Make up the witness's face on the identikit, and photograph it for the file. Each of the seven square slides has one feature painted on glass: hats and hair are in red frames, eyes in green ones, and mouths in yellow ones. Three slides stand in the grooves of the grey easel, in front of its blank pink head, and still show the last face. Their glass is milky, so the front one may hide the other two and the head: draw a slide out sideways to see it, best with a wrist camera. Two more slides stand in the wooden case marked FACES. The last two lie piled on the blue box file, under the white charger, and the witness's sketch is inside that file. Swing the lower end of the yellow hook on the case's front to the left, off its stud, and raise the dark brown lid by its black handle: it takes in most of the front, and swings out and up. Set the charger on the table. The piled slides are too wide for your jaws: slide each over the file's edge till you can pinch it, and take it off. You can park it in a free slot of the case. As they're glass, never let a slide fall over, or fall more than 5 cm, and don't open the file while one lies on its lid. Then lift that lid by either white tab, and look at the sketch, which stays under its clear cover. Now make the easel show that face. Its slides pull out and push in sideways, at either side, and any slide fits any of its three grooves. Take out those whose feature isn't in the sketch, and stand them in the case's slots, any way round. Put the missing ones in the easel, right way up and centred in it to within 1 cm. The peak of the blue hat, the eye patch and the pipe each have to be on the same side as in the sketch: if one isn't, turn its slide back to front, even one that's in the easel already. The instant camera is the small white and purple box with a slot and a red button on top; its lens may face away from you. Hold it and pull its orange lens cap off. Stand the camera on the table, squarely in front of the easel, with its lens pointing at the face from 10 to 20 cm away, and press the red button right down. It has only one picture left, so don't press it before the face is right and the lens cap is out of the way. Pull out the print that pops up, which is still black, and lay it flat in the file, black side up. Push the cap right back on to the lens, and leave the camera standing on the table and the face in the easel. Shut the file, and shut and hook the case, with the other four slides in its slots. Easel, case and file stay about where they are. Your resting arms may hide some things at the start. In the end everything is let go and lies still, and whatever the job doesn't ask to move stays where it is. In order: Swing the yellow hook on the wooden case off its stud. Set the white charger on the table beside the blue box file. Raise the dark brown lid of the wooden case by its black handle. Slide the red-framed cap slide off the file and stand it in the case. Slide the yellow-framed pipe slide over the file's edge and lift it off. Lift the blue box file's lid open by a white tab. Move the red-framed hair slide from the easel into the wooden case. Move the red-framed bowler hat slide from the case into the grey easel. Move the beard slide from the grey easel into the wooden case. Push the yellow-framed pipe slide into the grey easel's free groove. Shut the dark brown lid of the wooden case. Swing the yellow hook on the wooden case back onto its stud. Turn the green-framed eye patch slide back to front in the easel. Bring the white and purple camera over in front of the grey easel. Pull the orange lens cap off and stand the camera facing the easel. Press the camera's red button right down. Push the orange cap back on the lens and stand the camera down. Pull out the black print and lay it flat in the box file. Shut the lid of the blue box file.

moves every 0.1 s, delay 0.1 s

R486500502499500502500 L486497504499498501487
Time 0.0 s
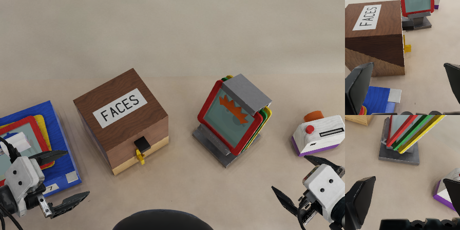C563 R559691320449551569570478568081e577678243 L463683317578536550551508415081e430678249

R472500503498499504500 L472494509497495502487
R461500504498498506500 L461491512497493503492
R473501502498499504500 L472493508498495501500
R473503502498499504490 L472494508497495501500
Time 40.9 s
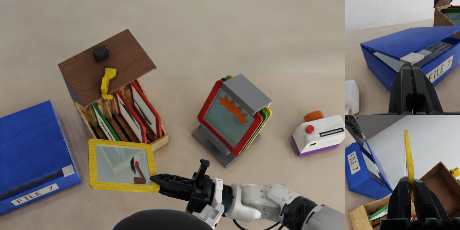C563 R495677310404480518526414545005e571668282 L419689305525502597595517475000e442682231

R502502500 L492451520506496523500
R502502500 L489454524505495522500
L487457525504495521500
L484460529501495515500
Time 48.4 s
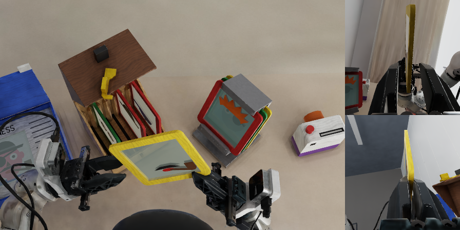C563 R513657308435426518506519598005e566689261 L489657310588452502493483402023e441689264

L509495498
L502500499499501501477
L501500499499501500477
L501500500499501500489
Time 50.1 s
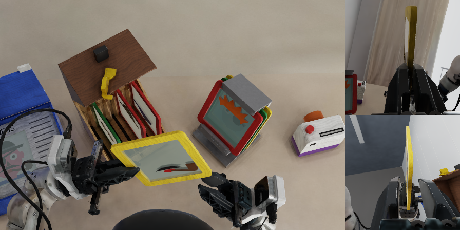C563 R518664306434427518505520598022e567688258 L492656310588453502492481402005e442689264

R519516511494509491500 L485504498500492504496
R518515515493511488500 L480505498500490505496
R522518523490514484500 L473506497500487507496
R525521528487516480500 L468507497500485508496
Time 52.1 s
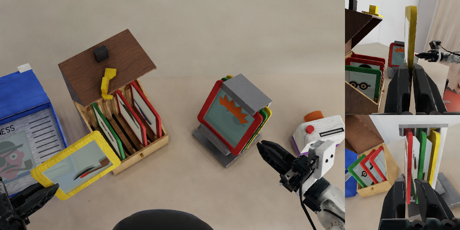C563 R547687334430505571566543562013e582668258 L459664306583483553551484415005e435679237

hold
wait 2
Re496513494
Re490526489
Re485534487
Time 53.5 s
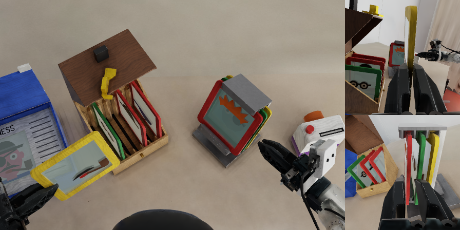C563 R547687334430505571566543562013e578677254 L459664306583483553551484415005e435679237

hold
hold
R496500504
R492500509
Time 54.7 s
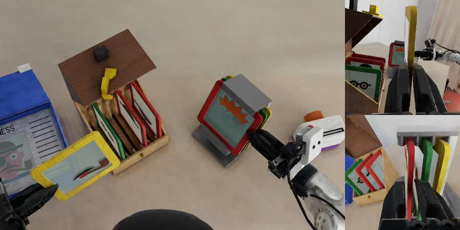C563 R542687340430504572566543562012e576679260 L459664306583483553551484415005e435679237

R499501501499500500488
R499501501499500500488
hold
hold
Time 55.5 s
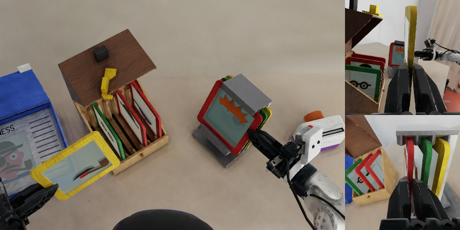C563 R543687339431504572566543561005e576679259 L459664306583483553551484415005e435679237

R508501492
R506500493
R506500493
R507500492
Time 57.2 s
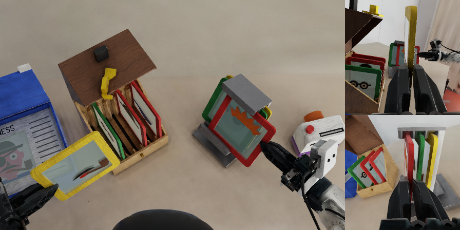C563 R547687334430504572566543562005e579677253 L459664306583483553551484415005e435679237

R507500494501500501497
R513500487
R517500483
R517499483
R517498483
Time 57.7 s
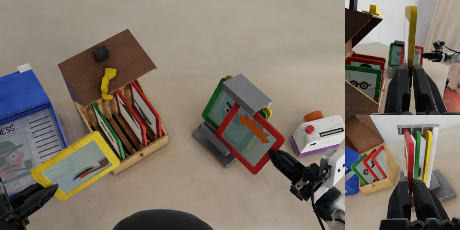C563 R552688328430504571565544562005e579675249 L459664306583483553551484415005e435679237

R518498483
R519497482
R520497482
R520495482
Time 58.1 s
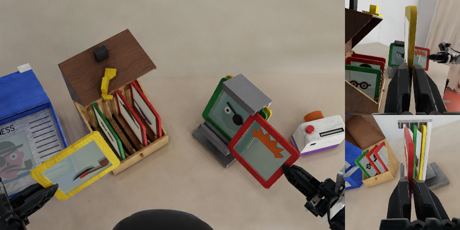C563 R558689320430506571565545561005e580672244 L459664306583483553551484415005e435679237

R521493483504501500497
R521492483504501500497
R521493484504501500497
R492493487506500497497
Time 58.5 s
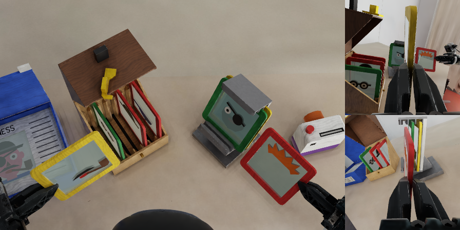C563 R565689313430505571565545561005e580670239 L459664306583483553551484415005e435679237

R464495490508499494497
R441494496511499491497
R437493502513501490497
R435494506512503490497
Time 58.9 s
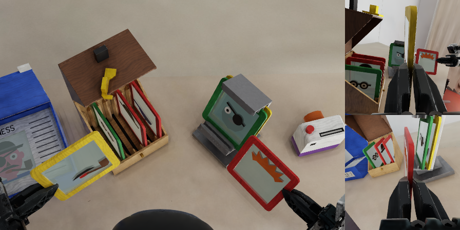C563 R550689312431506572569534564005e578672235 L459664306583483553551484415005e435679237

R436495507512504490497
R435494506512505489497
R435494504512506489497
R430493500511507488497
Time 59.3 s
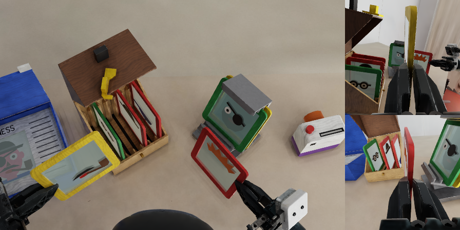C563 R529688316437507577577516562005e573680237 L459664306583483553551484415005e435679237

R427492497512508488497
R450493494508505492497
R475496493504502496497
R490498500
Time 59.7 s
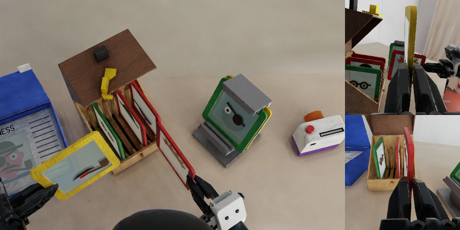C563 R512688316444508583583500556005e567688242 L459664306583483553551484415005e435679237

R491494507
R484494520502499503497
R478496529501499503497
R473498534
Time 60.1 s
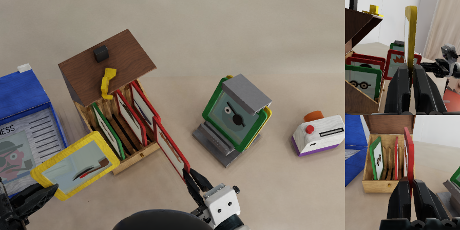C563 R509686323444506583583499556005e564691249 L459664306583483553551484415005e435679237

R472501533
R471501532
R470500532
R479500519
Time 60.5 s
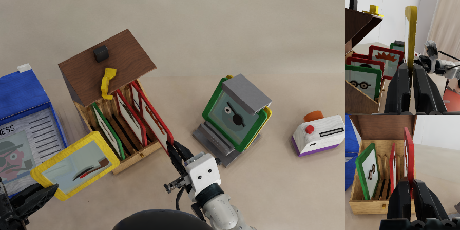C563 R501687337445507583583500556005e557694261 L459664306583483553551484415005e435679237

R487499506
R492495498
R492493497502498502497
R492493497502498502497
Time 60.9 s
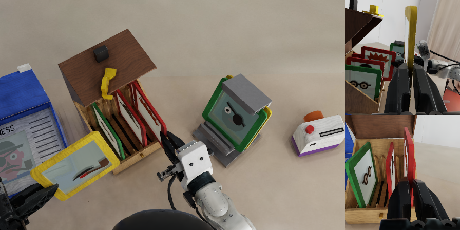C563 R500689339445508583583501555005e554694265 L459664306583483553551484415005e435679237

R492493497502498501497
R493493497502498501497
R495494498
R497495499
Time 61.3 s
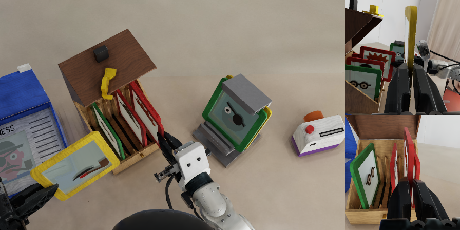C563 R498688339444507582582501557005e554694265 L459664306583483553551484415005e435679237

R499497500
R500497500
R500498500
hold
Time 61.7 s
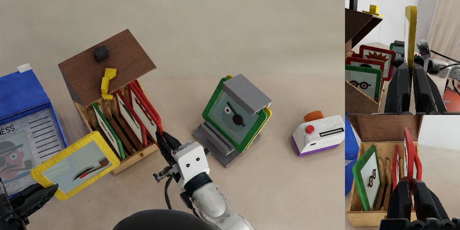C563 R498687338443506582582501557005e553694266 L459664306583483553551484415005e435679237

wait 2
R496500506
R492499511499500499497
R489501515497501498497
R490504515496501497497
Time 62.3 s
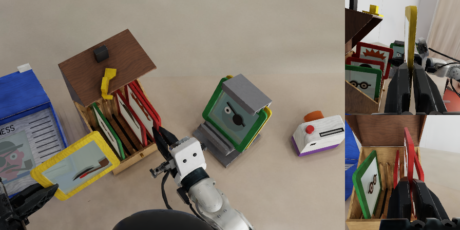C563 R495685341443505582582500557005e552693268 L459664306583483553551484415005e435679237

R495506510496501497497
R499506505497501498497
R501510501
R500515501
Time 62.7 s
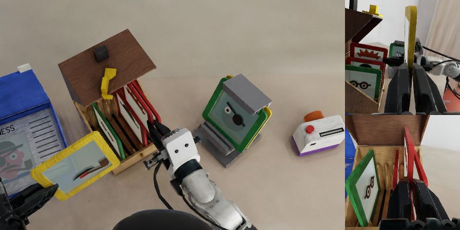C563 R494687344444509582583500556005e549693271 L459664306583483553551484415005e435679237

R500517501
R500517501
R500514500
R500510500
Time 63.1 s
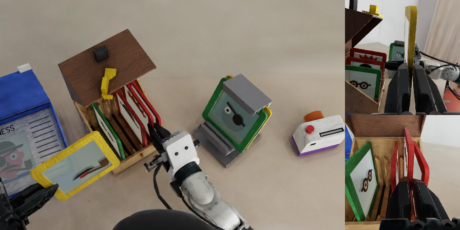C563 R494691344444509582583500556005e549693270 L459664306583483553551484415005e435679237

R500510500
R500510500
R500511499
R500512499
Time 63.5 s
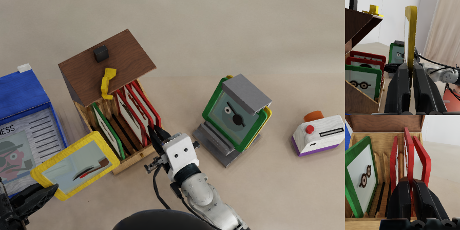C563 R494694344444509582583500556005e548694270 L459664306583483553551484415005e435679237

R500510499
R500506500
R500504499
R500503499499500500514
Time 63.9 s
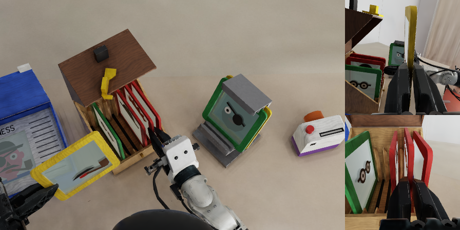C563 R494695344444509582583500556005e548694269 L459664306583483553551484415005e435679237

R500503499499500500509
R500504499499500500505
R500504500
R500503500
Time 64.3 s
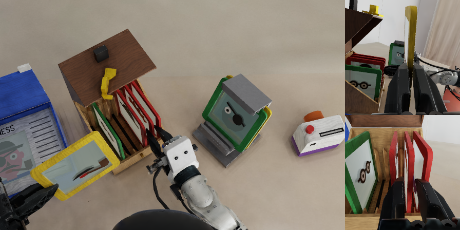C563 R494696344444509582583500556013e548694269 L459664306583483553551484415005e435679237

hold
hold
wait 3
R511497486
R521494472
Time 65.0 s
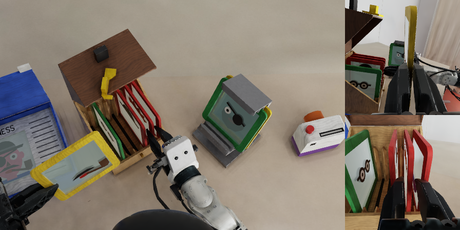C563 R495697343444510582583501556013e550694267 L459664306583483553551484415005e435679237

R518489470500499500500
R509487477499499500500
R492491490495499497500
R481497497491499494500
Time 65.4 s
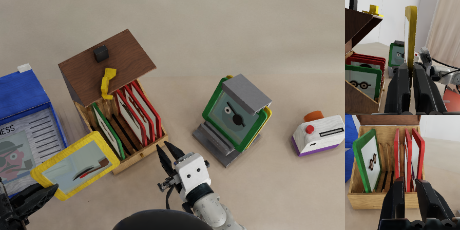C563 R499694335444512582583500556013e554695262 L459664306583483553551484415005e435679237

R483501500492499494500
R493504499495500496500
R500503499
hold
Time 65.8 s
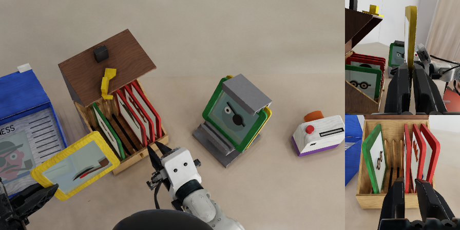C563 R495694335445521581583500556013e552694265 L459664306583483553551484415005e435679237

hold
hold
hold
R497500504
R494502508
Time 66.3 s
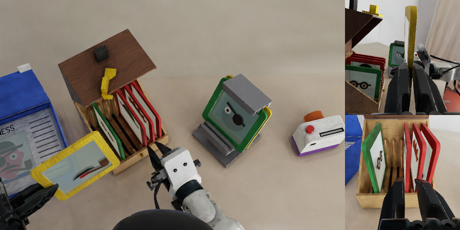C563 R494694335445521581582500557013e552694266 L459664306583483553551484415005e435679237

R493504511
R493505511
R493505511
R493505511
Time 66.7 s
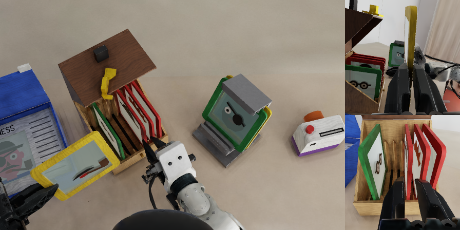C563 R492695339445521581582501557013e549694269 L459664306583483553551484415005e435679237

R494504511
R494504511500500500500
R496503507
R499502504
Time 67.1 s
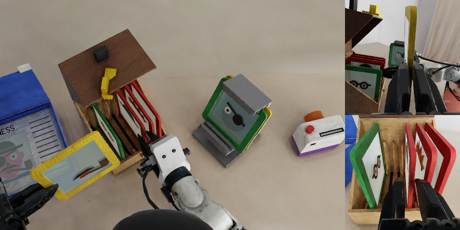C563 R489696342444521580582501557013e547693271 L459664306583483553551484415005e435679237

R501500502
R500499502
R501499501501500500487
R501498501501500500487
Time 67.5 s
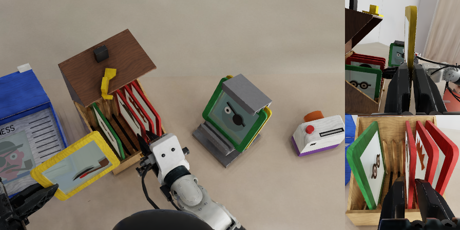C563 R489697342444522580582501557005e547693271 L459664306583483553551484415005e435679237

R501498501
hold
hold
R500488500
R500478500
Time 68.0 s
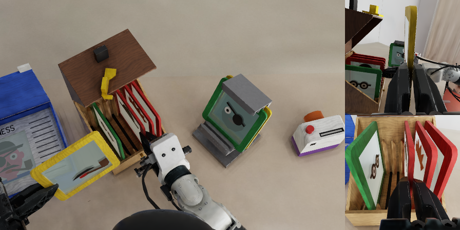C563 R490696342444521580582501557005e547693272 L459664306583483553551484415005e435679237

R500471500
R500471499
R501481499
R501491500
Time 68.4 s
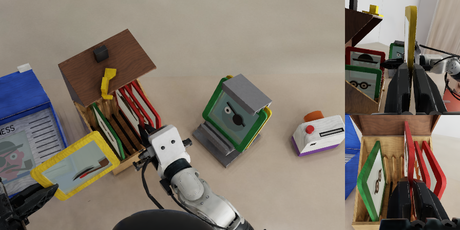C563 R489686342444520580582500557005e546692274 L459664306583483553551484415005e435679237

hold
hold
hold
hold
R508500488
